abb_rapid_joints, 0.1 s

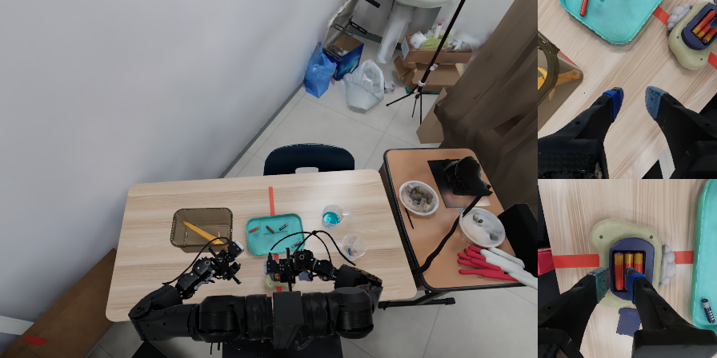R joints 27 30 -67 94 29 30 -54, 192 -9 64, 0 37 -93, 100 -2 -1, 15. L joints -11 -70 48 112 -50 -9 34, 232 151 129, 34 -41 -85, -76 -65 0, 24. Camera -109 45 1244, 53 -2 -85, -4 -100 0
T_ROB_R: MoveAbsJ [27.1,30.2,-67.4,93.8,29.2,29.7,-54.5], vmax, fine, tool0;
T_ROB_R: g_MoveTo 15.1;
T_ROB_L: MoveAbsJ [-11.1,-69.8,47.9,111.7,-49.8,-8.8,34.1], vmax, fine, tool0;
T_ROB_L: g_MoveTo 23.6;

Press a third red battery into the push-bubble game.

T_ROB_R: MoveAbsJ [27.6,31.1,-68.5,94.4,29.5,28.7,-54.2], vmax, fine, tool0;
T_ROB_R: g_MoveTo 15.8;
T_ROB_L: g_MoveTo 24.2;
